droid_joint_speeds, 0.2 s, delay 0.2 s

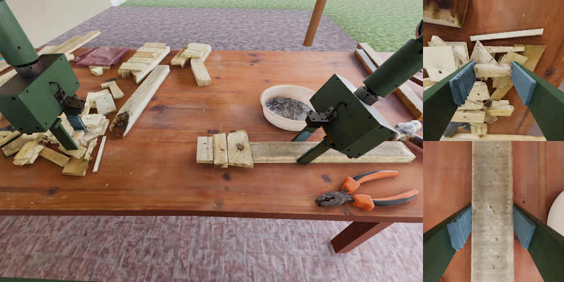R joints 40 58 -32 -104 137 55 -41, 449 -184 16, -1 43 -90, 100 4 1, 48. L joints -23 51 -12 -112 -119 107 3, 448 320 41, 0 -1 -100, -99 -13 0, 48. Torso joints 390. Base. Head 2 45. Camera 139 4 351, 70 3 -71, 4 -100 0

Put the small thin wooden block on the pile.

[0.00, 0.00, 0.00, 0.00, 0.00, 0.00, 0.00, 0.97, 0.00, 0.00, 0.00, 0.00, 0.00, 0.00, 0.00, 0.00, 0.000, 0.000, 0.000, 0.00, 0.00, 0.00]
